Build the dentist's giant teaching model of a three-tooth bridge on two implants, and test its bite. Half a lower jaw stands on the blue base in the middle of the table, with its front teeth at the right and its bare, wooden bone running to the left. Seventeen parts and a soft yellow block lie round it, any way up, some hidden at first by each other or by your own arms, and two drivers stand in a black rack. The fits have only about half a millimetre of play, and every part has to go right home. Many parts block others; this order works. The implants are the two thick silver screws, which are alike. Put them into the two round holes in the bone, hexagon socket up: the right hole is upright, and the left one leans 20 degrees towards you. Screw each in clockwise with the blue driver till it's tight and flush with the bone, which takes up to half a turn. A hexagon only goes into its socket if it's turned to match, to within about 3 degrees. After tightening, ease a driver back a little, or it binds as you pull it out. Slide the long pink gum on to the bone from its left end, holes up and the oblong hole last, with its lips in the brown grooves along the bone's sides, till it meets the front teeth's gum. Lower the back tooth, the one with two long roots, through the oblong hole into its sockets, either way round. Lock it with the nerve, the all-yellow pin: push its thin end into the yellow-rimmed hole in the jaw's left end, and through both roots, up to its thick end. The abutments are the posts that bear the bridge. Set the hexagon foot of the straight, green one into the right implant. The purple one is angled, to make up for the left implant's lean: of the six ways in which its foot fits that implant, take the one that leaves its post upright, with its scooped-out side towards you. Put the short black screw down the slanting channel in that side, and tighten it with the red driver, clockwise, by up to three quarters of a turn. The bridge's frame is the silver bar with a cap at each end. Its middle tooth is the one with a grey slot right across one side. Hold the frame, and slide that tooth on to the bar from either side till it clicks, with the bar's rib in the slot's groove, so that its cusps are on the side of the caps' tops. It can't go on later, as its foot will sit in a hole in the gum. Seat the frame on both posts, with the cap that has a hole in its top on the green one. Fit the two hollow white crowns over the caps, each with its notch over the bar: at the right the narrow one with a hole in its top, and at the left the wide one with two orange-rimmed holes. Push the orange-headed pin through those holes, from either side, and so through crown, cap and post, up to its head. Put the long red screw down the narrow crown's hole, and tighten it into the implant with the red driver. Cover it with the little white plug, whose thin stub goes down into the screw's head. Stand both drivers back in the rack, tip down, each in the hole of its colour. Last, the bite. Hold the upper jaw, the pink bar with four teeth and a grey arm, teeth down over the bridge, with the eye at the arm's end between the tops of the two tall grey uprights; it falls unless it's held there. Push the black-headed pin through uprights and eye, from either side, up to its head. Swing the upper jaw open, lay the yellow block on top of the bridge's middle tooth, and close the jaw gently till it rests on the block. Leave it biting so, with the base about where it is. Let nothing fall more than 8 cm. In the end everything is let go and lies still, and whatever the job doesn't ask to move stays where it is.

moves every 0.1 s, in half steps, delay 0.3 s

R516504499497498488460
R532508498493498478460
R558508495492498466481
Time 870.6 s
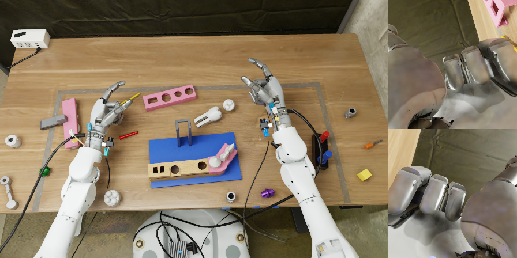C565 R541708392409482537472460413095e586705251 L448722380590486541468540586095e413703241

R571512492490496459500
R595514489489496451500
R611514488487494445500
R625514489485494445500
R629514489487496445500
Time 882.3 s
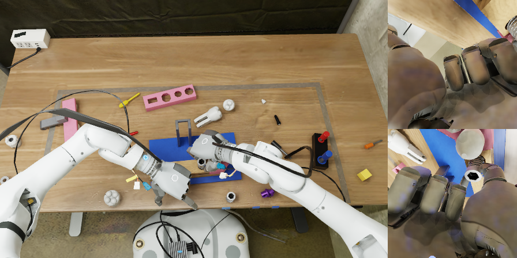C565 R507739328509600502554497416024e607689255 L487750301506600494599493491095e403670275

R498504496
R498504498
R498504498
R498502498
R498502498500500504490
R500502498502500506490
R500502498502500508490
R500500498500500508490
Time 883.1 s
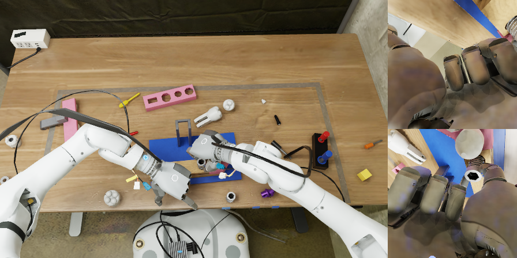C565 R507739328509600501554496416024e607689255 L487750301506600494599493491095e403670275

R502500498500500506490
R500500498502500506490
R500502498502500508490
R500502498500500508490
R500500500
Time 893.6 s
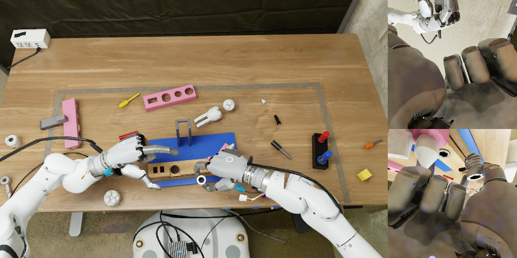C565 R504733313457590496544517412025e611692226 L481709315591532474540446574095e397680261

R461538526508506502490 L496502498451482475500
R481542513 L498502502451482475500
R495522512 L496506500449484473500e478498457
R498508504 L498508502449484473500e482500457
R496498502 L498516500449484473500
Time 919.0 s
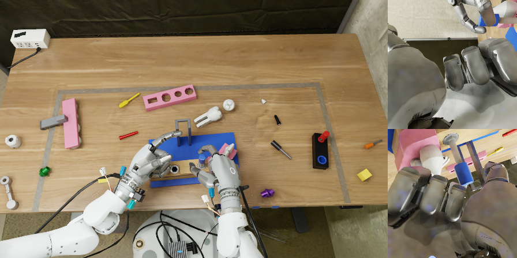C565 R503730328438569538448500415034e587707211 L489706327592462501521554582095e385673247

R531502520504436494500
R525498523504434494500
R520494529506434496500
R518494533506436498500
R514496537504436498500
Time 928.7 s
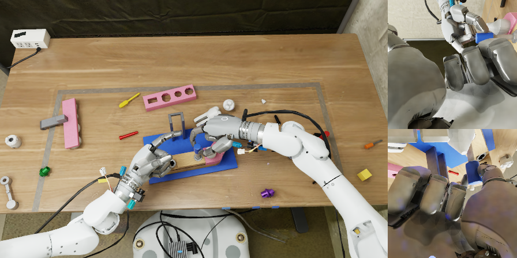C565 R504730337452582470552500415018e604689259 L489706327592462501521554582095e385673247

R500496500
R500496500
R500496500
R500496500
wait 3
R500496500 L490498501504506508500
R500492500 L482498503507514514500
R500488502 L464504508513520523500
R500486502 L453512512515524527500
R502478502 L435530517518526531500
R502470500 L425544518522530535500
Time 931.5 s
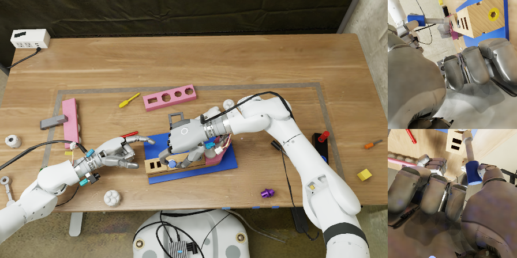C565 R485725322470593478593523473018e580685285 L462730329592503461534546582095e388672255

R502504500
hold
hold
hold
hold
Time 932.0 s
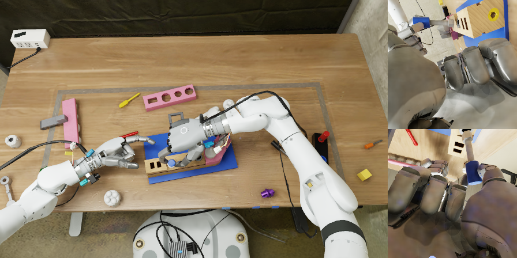C565 R484728324470593478593524473018e578684286 L462730329592503461534546582095e388672255

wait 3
R500502498500496498490
R498504498500490494490
R496508502502490494490
R496510506502494496490
R498504504e499478516
Re503484510
R504502502
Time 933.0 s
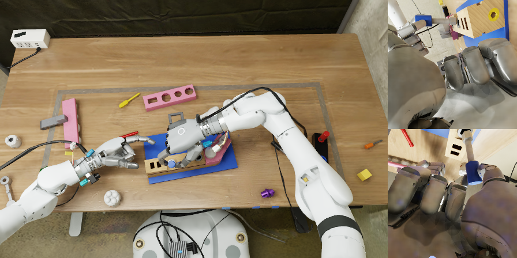C565 R484729324474594477595521478018e575681289 L462730329592503461534546582095e388672255

hold
hold
hold
R500502500
R500504500
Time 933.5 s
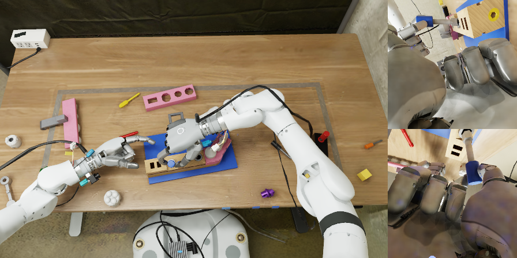C565 R484729324474594477595521478018e575679291 L462730329592503461534546582095e388672255

R500504500
R498502500e506484508
R498502502e507480510
R506506502
R504506502
R502506502
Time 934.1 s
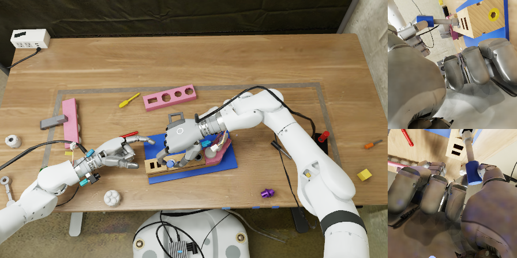C565 R483730324473593476595522478018e575678291 L462730329592503461534546582095e388672255

R502506502e505482510
R500500500
R500500500500500500490
hold
hold
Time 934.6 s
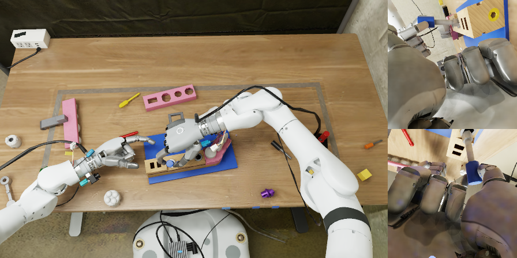C565 R483730324473593476595522478018e576675292 L462730329592503461534546582095e388672255

hold
hold
R506502498
R512506497
R510508501
R506510502e506486506
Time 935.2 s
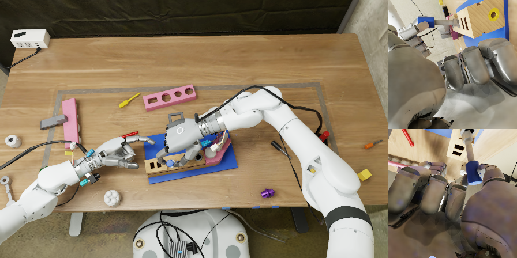C565 R483730324473593476595522478018e577674293 L462730329592503461534546582095e388672255

R504508502e508480508
R506508500502504498490
R506508500500508500490
R506508498500498496490
R504508498500486492490
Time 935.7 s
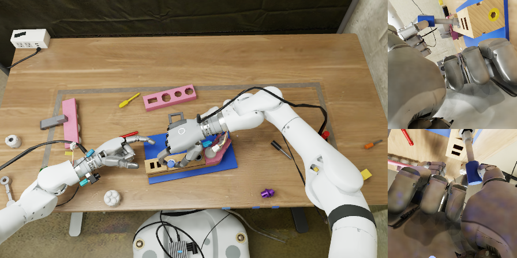C565 R484730324471593476594524477018e578673294 L462730329592503461534546582095e388672255

R500504504500492494490e481470523
R500504504500504498490e518480505
R506504502502510500490
R506502502500510502490
R508502500500498498490
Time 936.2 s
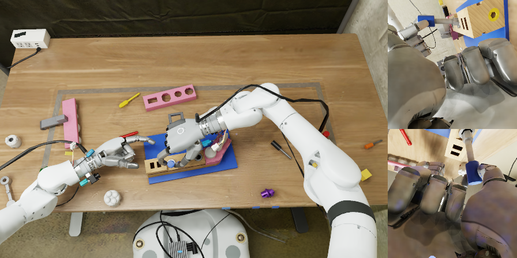C565 R484730324473593475595523480018e577670295 L462730329592503461534546582095e388672255

R506508500500486494490
R500504502502492496490e481474519
R500504502500506500490e520484501
R504502498
R502502498
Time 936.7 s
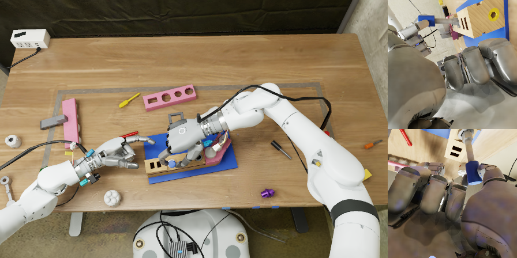C565 R484731324473593475595522480018e578669296 L462730329592503461534546582095e388672255

R502504500
R502508502
R502506500
R500506502
R500508502
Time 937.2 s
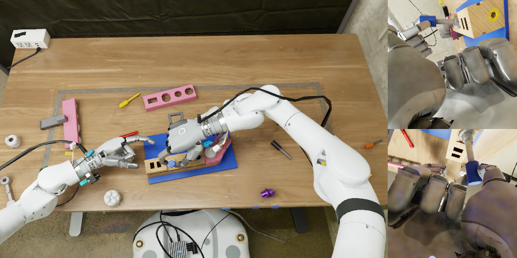C565 R484731324472593476595523477018e580667296 L462730329592503461534546582095e388672255

R502510502
R500500500
R500500500
hold
hold
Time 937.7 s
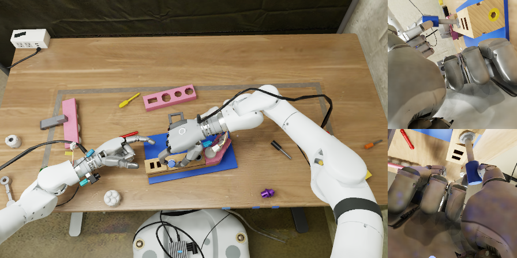C565 R484732325472593476595523477018e579668296 L462730329592503461534546582095e388672255

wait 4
R500500500500504502490
R500504500500508504490
R502508502498514506490
R500506502498520506490
R500506500498526508490
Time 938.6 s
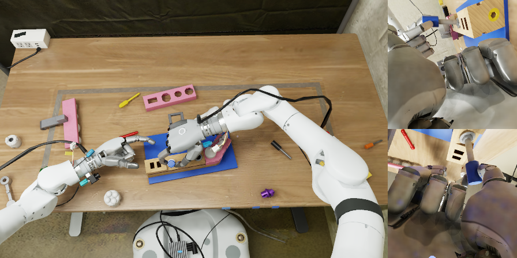C565 R484732325471593477594523476017e581668295 L462730329592503461534546582095e388672255

R502502498499528510490
R504502496497532512490e571514444
R504502496495536512490e569514438
R504502494495536512490
R504502494497538514490
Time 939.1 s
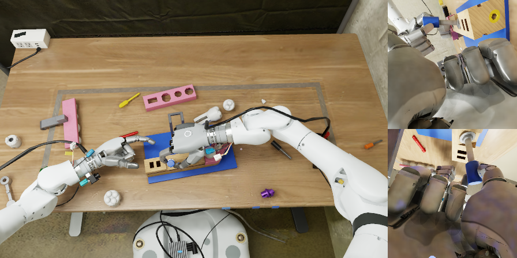C565 R484733325460590482585530458017e594673285 L462730329592503461534546582095e388672255

R504502494497538514490
R504504494495538514490
R502506496495536514490
R502508496495536514490
R502508496495538514490
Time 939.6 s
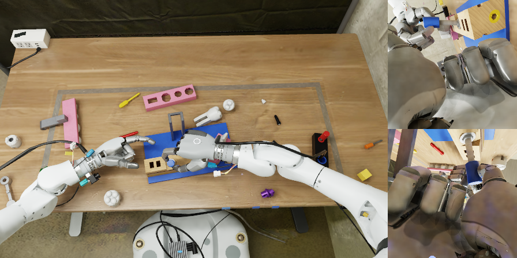C565 R483733325446584496563537432017e608676270 L462730329592503461534546582095e388672255

R502506494495538514490
R502504492495538514490
R502504492495538514490
R500508494495538514490
R498510496495536514490
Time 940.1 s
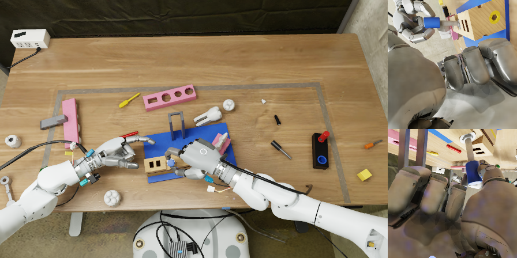C565 R483733326438577512535541416017e612681259 L462730329592503461534546582095e388672255

R498510496495536514490
R498506496495538514490
R498504494495538514490e451562447
R498504494495538514490
R498504494495538514490
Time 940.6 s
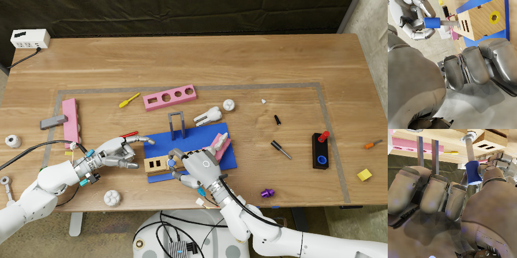C565 R483733326437569534496541409017e606693248 L462730329592503461534546582095e388672255

R498506496495538514490
R498510498495538514490
R498512498495538514490
R498510498495536514490
R498510498493534514490e404530425
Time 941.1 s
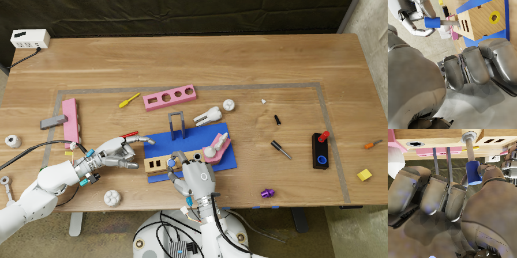C565 R483733326444563553461537415017e590707236 L462730329592503461534546582095e388672255

R498508500496520508490e437516445
R502510496496508504490
R500500500500500500490
hold
hold
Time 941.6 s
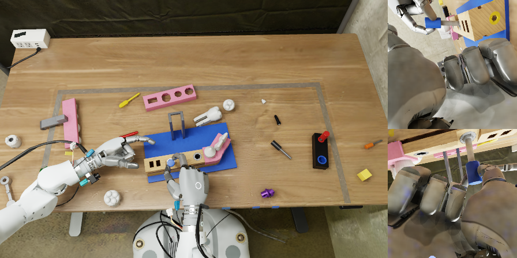C565 R483733326453559565438531427017e571714224 L462730329592503461534546582095e388672255

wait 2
R500502500500500500525
R500502500500500500525
R502496498500500500517
R500488496e490500471
R500484494500484496500e535492490
R502492492501468490500
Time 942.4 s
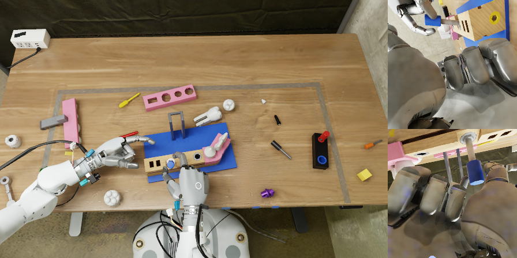C565 R483733326453559565438531427035e573714224 L462730329592503461534546582095e388672255

R510492501505462484500
R508490504507460484500
R506492504505460486500
R508496506505460484500
R507498510507462484500
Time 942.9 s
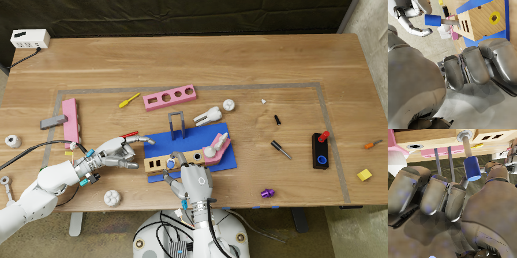C565 R482732324443563553459535416037e586710227 L462730329592503461534546582095e388672255

R509504515507462484500
R509508517505460484500
R511508519507462484500
R511500521507480490500
R507496516502496496500
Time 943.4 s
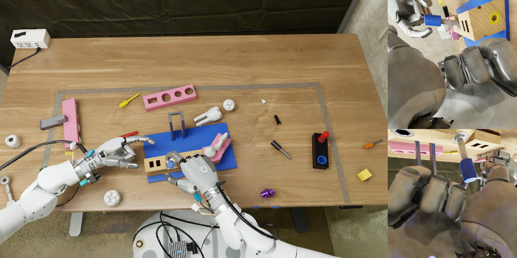C565 R482733323435569532497539408037e604698240 L462730329592503461534546582095e388672255

R500496502
R498496500
hold
hold
R498496498508502502500
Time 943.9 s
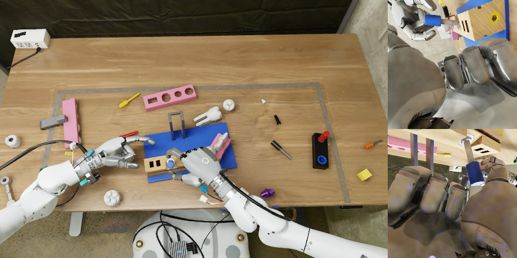C565 R483734325436573525511541410037e608692246 L462730329592503461534546582095e388672255

R498496496516504503500
R498502494510502501462
R498506494502500500462
R498502498500500500485
R500502500500500500485
R500500500500500500485
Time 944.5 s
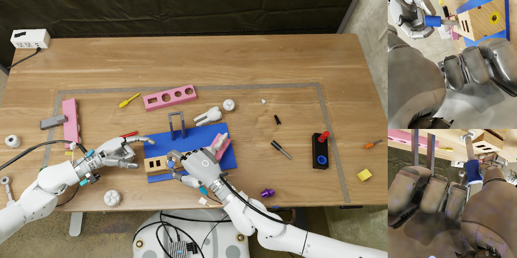C565 R483733325436570531510548413019e607693245 L462730329592503461534546582095e388672255

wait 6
R498502498500504502490
R498502498500510504490
R498500498500514506490
R498500498498516506490
R500500500500500500490
R500500500500500500490
hold
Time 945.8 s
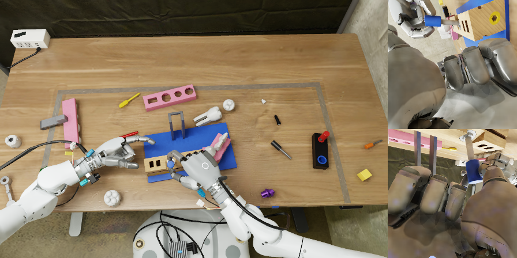C565 R483733325436568536502548412019e606695243 L462730329592503461534546582095e388672255

hold
hold
hold
R500500500500488496490
R502500500502476492490
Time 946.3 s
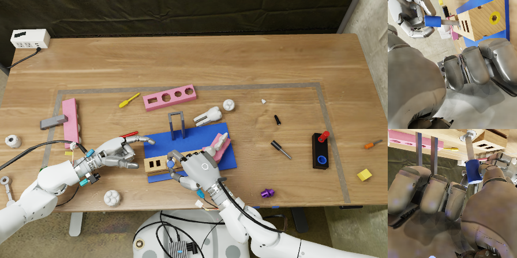C565 R483733325437568536501547412019e605696242 L462730329592503461534546582095e388672255

R502500502502482494490
R502500502500494496490
R500498500
R500496500
R502494498
R502492498
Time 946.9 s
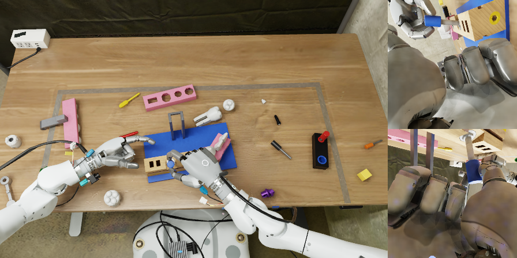C565 R483733325436570530512548413019e608692245 L462730329592503461534546582095e388672255

R500494498
hold
hold
hold
hold
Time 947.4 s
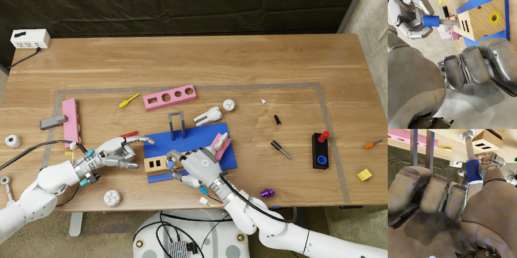C565 R483732325436571530512548413019e608692245 L462730329592503461534546582095e388672255

hold
R500496500
R500494498
R502490498
R502486496
R502478492
R501470490
R518460495496504502490
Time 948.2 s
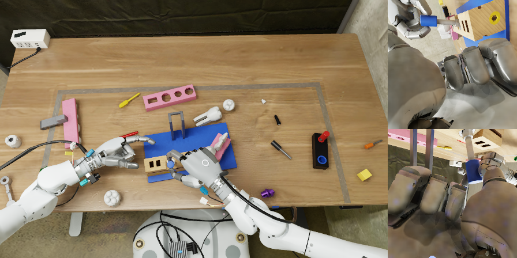C565 R483731324436571530512548413019e609691245 L462730329592503461534546582095e388672255

R538454502494508502490
R562444505492510500490
R576438506488512499490
R596434509488514499490
R610432510490514499490
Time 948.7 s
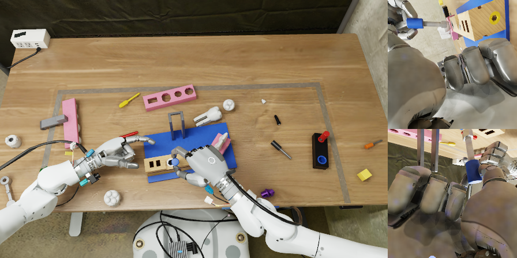C565 R487723323436571530509545411019e613687244 L462730329592503461534546582095e388672255

R622442513490514497490
R624448513488514497490
R646456508480518499490e505522298
R694454514476524499490e496530269
R753456528474532497490e491518259
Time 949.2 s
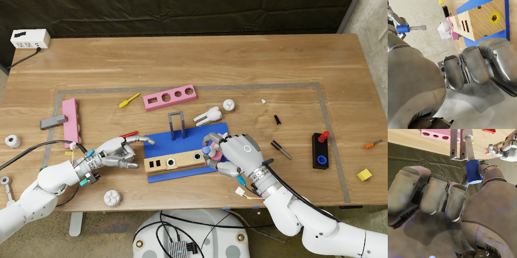C565 R509707327439574530498537407019e626660238 L462730329592503461534546582095e388672255

R801470534472540491490e486500269
R823492531471542486490e483486299
R811504523473540487490e482478345
R761516518478534491490e485482403
R685520516484524495490
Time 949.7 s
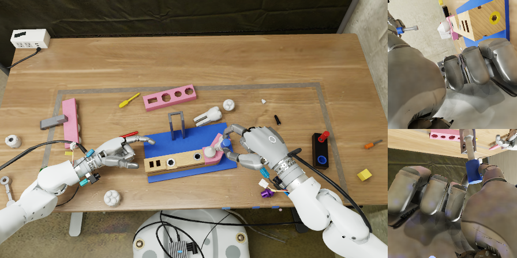C565 R529698329437574525491525404019e625666215 L462730329592503461534546582095e388672255

R635532513490512499490
R633540517496508500490
R629560517498506500490
R621570516
R603582514
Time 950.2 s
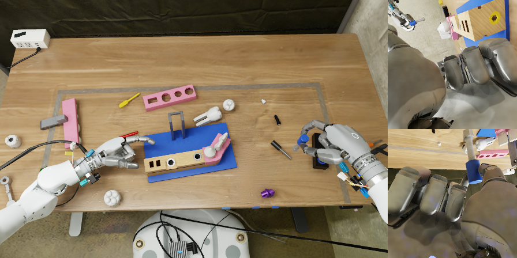C565 R580704333446581524474511404019e623664198 L462730329592503461534546582095e388672255

R591586515e499530554
R563582511e497534552
R545572512
R520554509
R508546506
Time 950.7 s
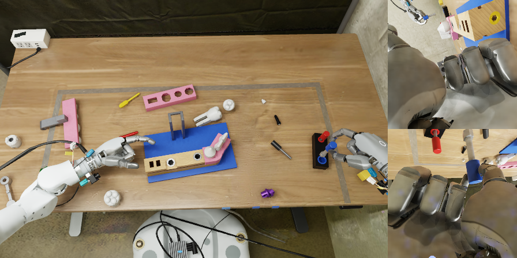C565 R606723335446581524472510405019e624668207 L462730329592503461534546582095e388672255

R498522506
R500506504
R500498504
hold
hold
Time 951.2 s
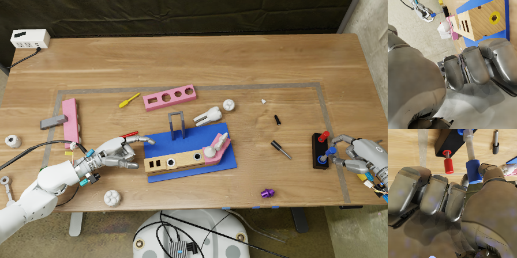C565 R610734336446581524472510405019e623673214 L462730329592503461534546582095e388672255

hold
hold
R502506500498500500490
R502510498
R502508498
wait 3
